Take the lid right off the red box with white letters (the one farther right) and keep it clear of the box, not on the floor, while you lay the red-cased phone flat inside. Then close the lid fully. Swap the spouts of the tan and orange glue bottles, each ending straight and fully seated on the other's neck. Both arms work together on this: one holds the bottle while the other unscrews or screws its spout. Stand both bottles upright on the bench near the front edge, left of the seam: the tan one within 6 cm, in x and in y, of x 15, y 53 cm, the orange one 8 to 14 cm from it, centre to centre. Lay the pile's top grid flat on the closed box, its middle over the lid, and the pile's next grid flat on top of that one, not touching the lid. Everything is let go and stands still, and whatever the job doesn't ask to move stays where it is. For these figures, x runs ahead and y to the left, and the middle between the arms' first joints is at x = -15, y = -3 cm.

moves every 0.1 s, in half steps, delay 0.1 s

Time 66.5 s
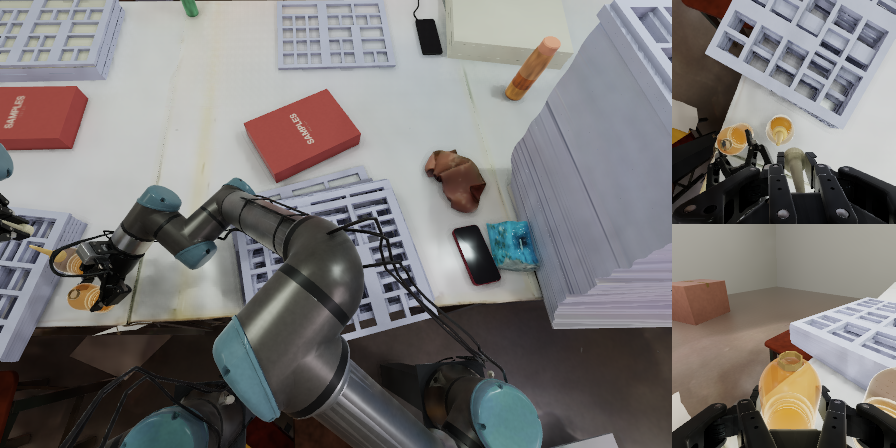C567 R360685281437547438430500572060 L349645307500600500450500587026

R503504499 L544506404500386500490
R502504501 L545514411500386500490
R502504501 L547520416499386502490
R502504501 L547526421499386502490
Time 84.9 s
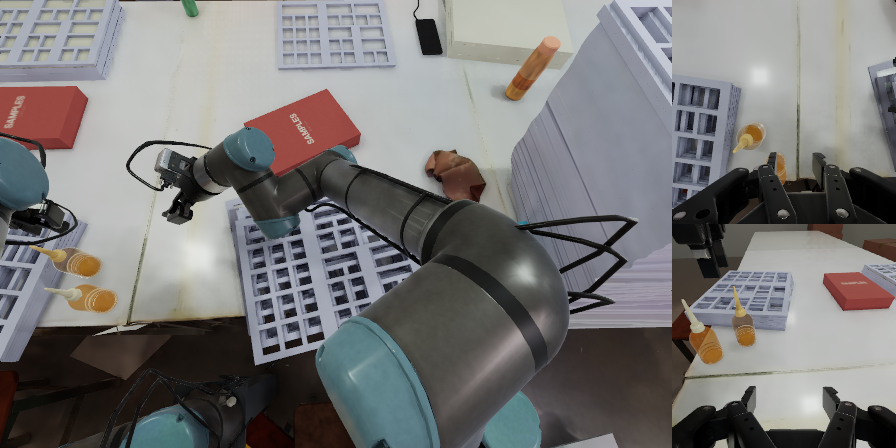C567 R414655339429570508512501599074 L372637311500600500600500509044

R657452658491598467500 L579524600488430497500
R654474650485600465500 L588538602486420496507
R651488646481600465500 L595546601485414493507
R647504640475600464500 L598554602485410493509
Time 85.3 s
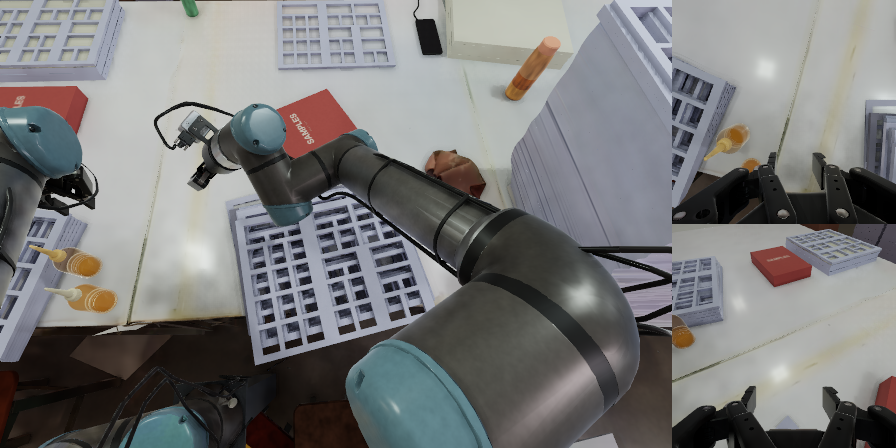C567 R432652358448580530551501586074 L381639323502600495592500539044

R647514635470600464500 L601556601486408492509
R644524632466600469500 L603558602487408490506
R643532629462600472500 L603558602488408488505
R643534629458600476500 L603560602489408486506
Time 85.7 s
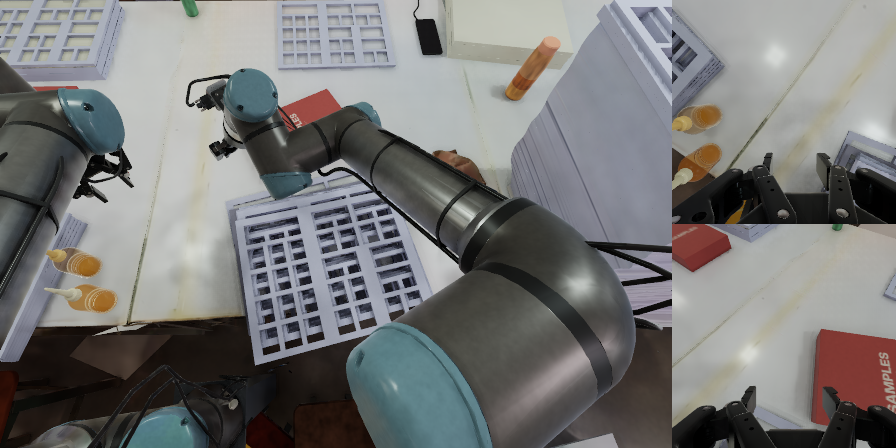C567 R450654374475590535582501557074 L393646336508599492571500571053

R642534627456600480500 L603560602489406486506
R642534627452602485500 L603560602491406485506
R640534626452602489500 L602560604491406485505
R639536625450602495500 L604560605494406484505
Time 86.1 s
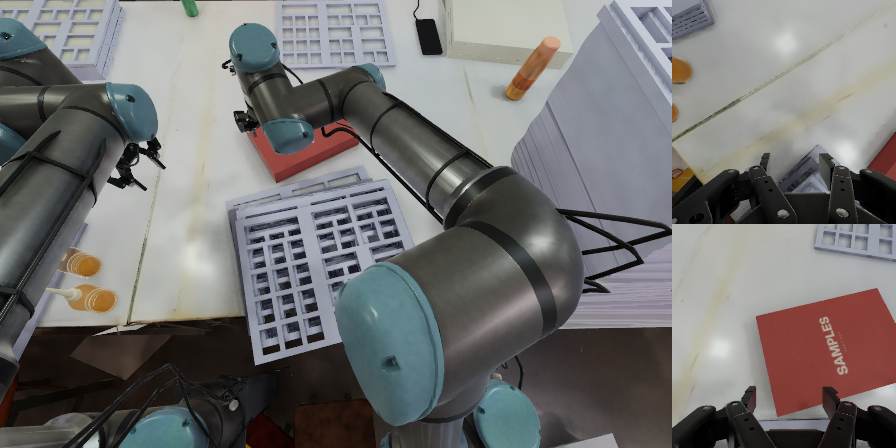C567 R464658387493597525597501524074 L403652347516598493543499590058

R639536625450602499500 L604558605494406484505
R639536625451600506500 L604558605497406483505
R637536624451600511500 L602558604499406484505
R635536623453600516500 L602560604500408485506
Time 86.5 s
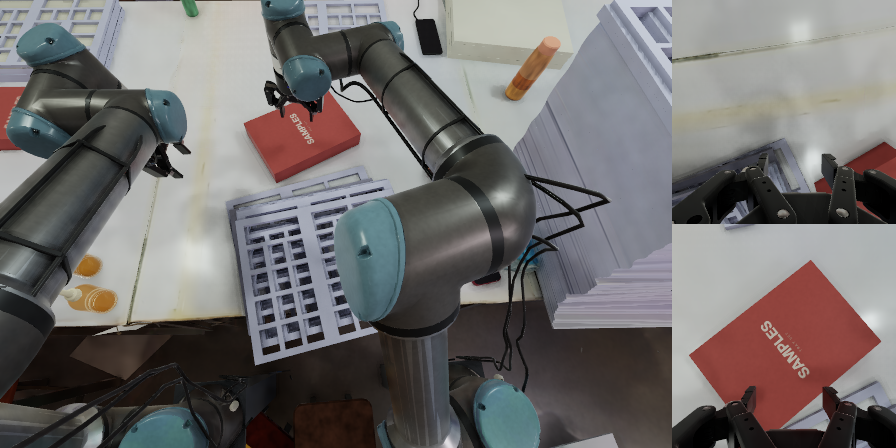C567 R483664405500600503597500476074 L417659362524597501499499600063

R634536625455600521500 L602562599501410483505
R628540618461594524500 L596564597502420486500
R624544614464588525500 L594566593501430487500
R614550603471576524500 L585570587502446490500
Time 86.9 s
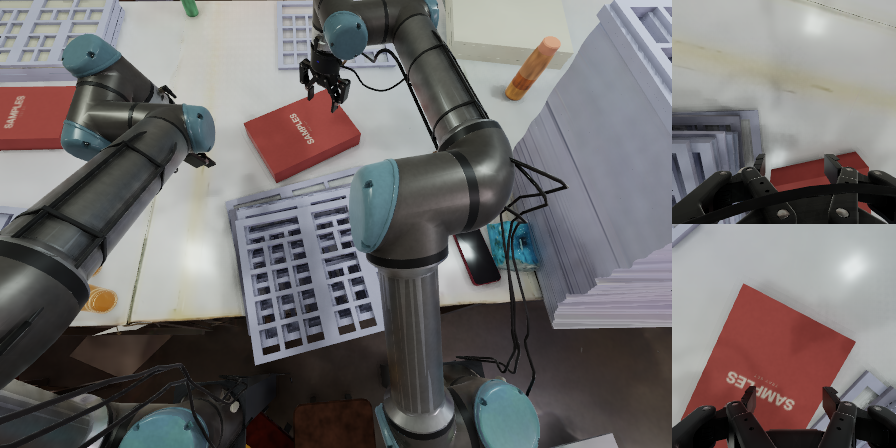C567 R499669419489598486580500439074 L428665374528595512463499593068

R605556592477566522500 L579572582502460492500
R593560580482554520500 L571574576500476496500
R584562571487544518500 L565572574499486497500
R566554557492534514500 L554560560498494499500
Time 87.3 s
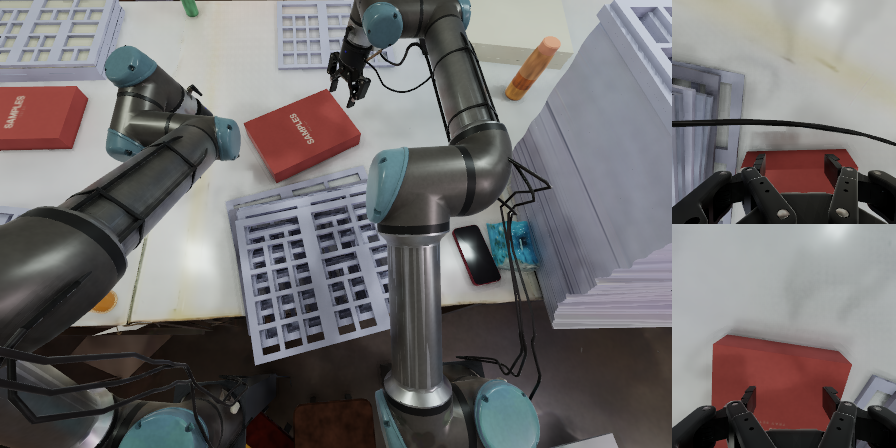C567 R511676430476595481561500421074 L437674384528594517449499586068

R553544544493526510500 L543550546
R535528529497516507500 L529536529
R520516518498510504500 L518524517
R511506509 L510516507
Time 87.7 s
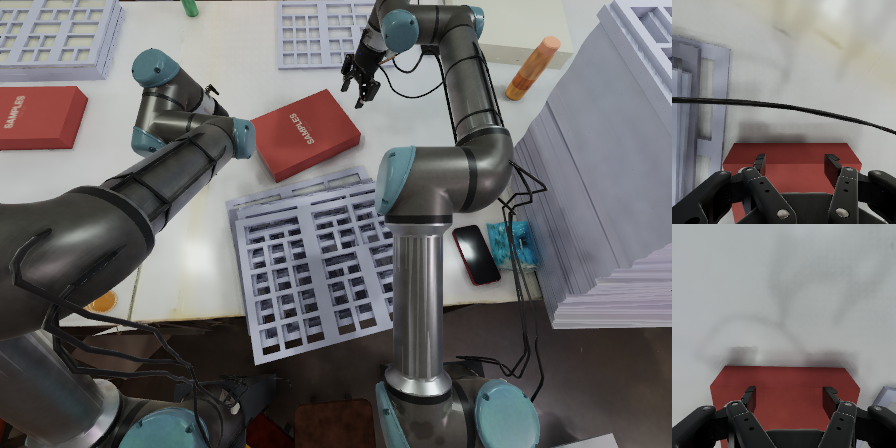C567 R516681434471594481553500415074 L442678389528594518448500586068

R506502507 L505510502
R503500503 L504508500
R502498505 L503506499
R501498503 L503506499
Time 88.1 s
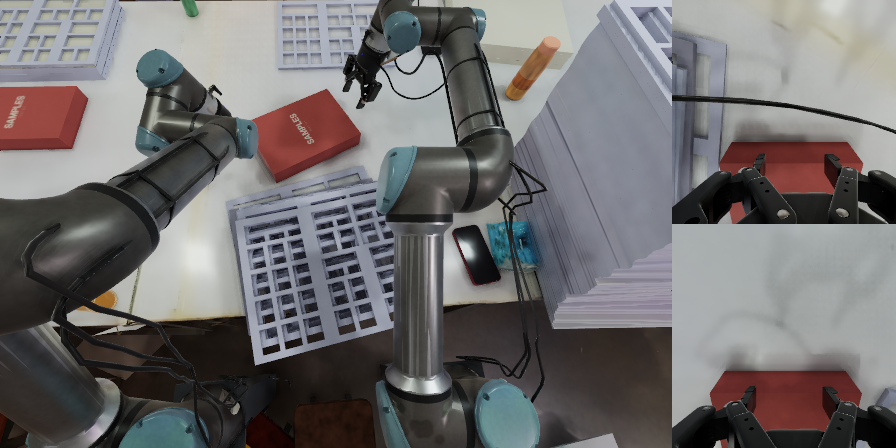C567 R517682435470594482552500415074 L443680390528594517448500586068

L503504499
hold
hold
hold
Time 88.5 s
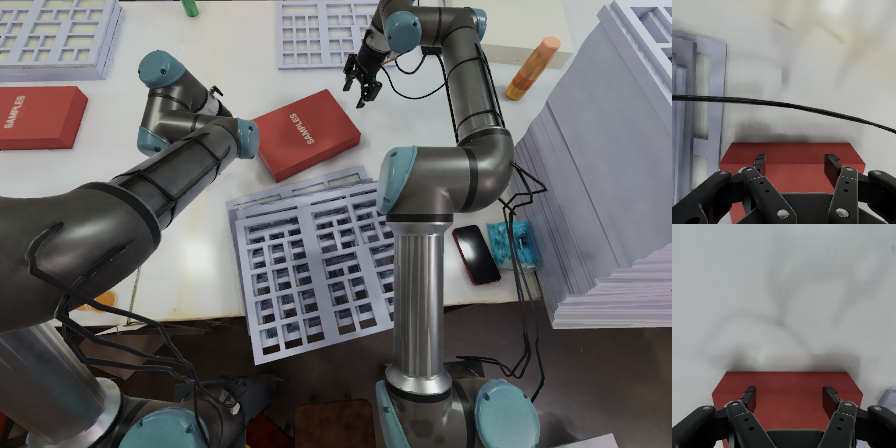C567 R517682436470594482552500414074 L443680390528594517448500586068

hold
hold
R500496500
hold
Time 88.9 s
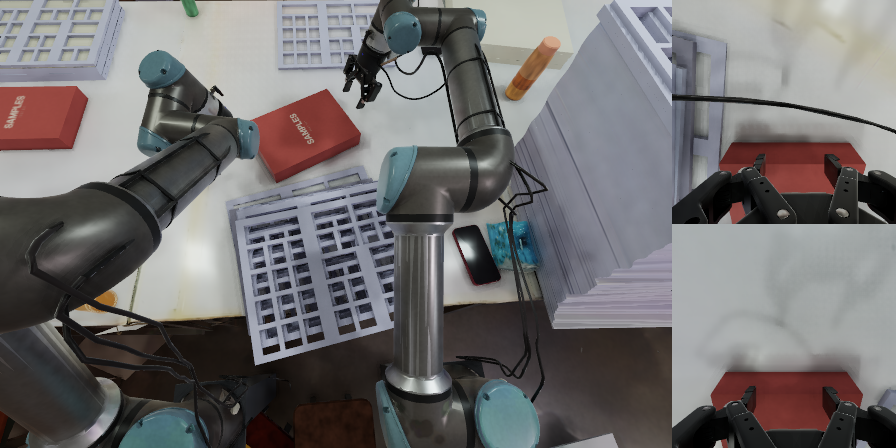C567 R517682435470594482552500414074 L443680390528594517448500586068

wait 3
R498508499 L502508501
R496520500 L504518502
R492544498 L509542504
R488568497499498502500 L513566506
R486580496 L515580507
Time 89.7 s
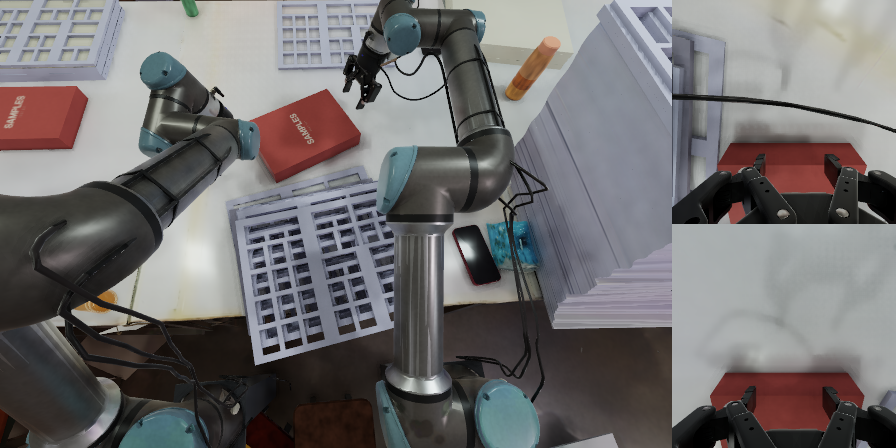C567 R517684435470594482552500414074 L443683391528594517448500586068

R487586494 L513586506500498500500
R488584492 L513580506
R488576492 L511570505
R484556491 L515552507
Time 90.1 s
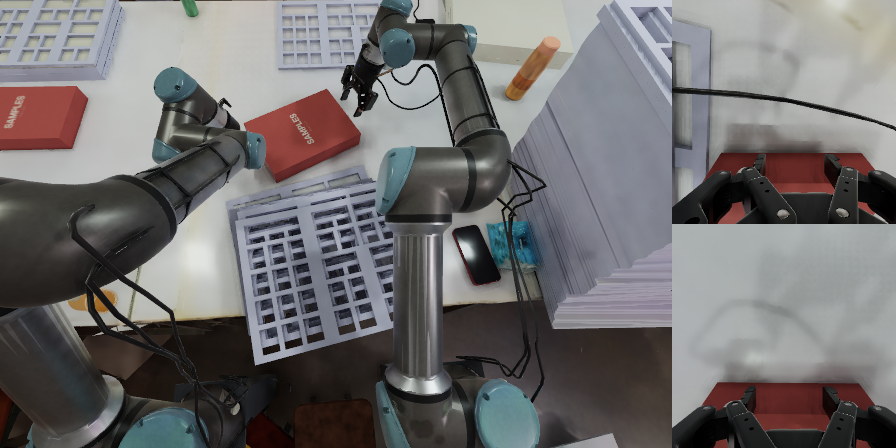C567 R516693435470594482552501415074 L445692392528594517448500585068

R482540487 L516536507
R480528486 L518522508
R480518486 L519512511
R483508490 L516506509
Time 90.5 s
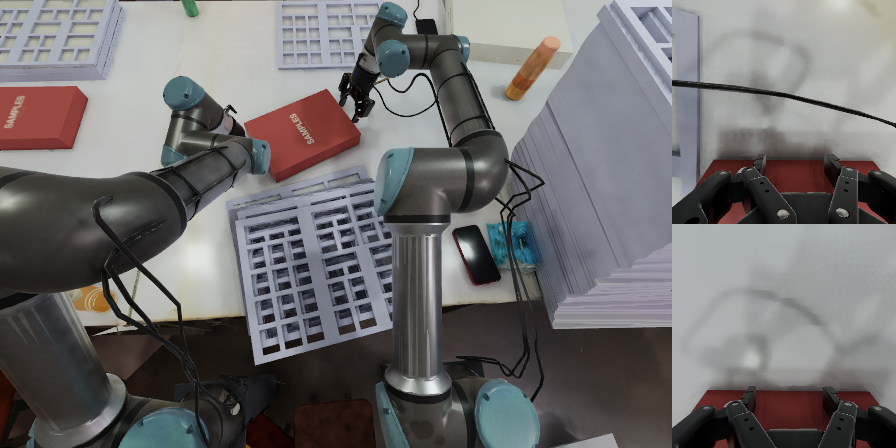C567 R514697434470593481553500415074 L447696392528594517448500585068

R487504494 L512504508
R493502497 L506502505
R494504495 L505502502
R494504495 L505500502
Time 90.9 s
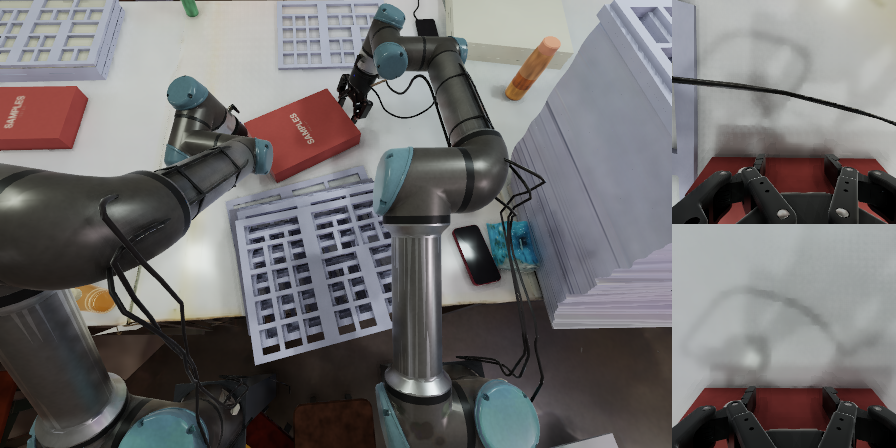C567 R513697433470594482552500415074 L448696393528594517447500585068

R494504495 L504500502
R495504496 L504500502
R495504496 L504500502
R495504496 L504500502
R495504496 L504500502
R495504496 L504500502
R495504496 L504500502
R495504496 L504500502
R495500496 L504496502
R495494496 L504490502
R495480496 L505476502
R495466496 L505462502
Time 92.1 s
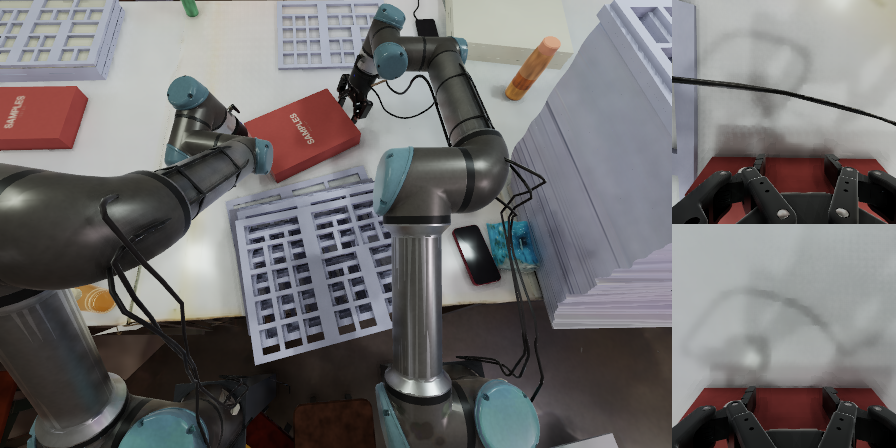C567 R513697433470594482552500415074 L448697393528595517447500585068

R495448498 L505442504
R495436498 L505430504
R495428498 L505422504
R496424498 L505416502
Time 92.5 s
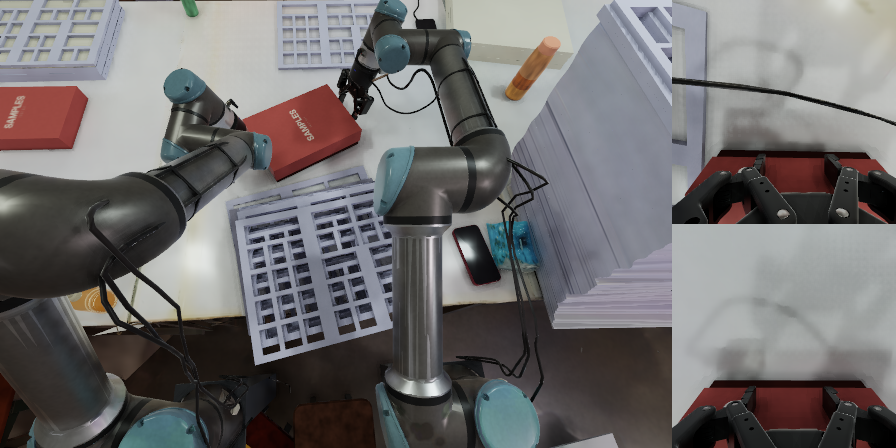C567 R513692433470594482552500415074 L448691393528595517447500585068

R497422497 L505414502
R497420497 L507412503
R497430497 L507422503
R497440497 L507432503
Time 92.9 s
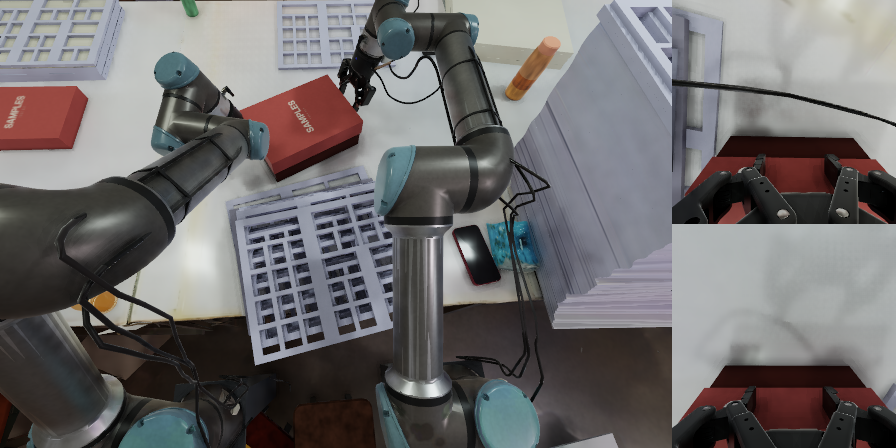C567 R513681433470594482552500415074 L448681393528595517447500585068

R497458497 L505452502
R497474497 L505468502
R495486498 L505480502
R495494498 L505486504
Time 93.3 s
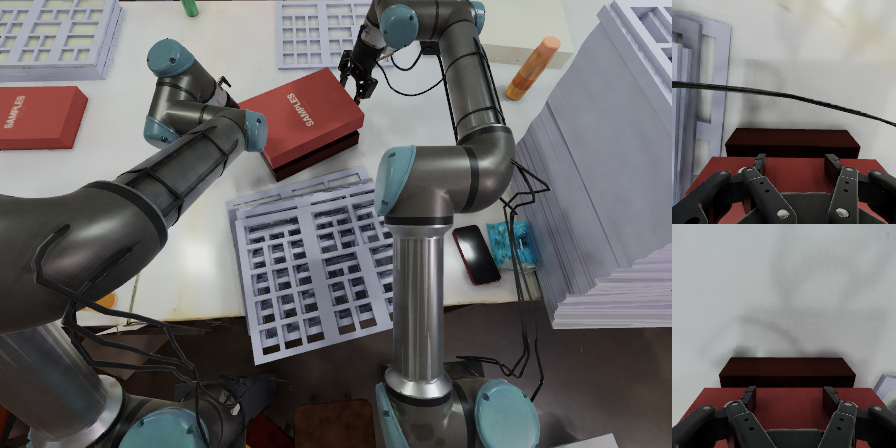C567 R513676433470594482552500415074 L448676393528595517447500585068

R496498498 L505490504
R495500498 L505492504
R495502498 L505494504
R495504498 L505494502
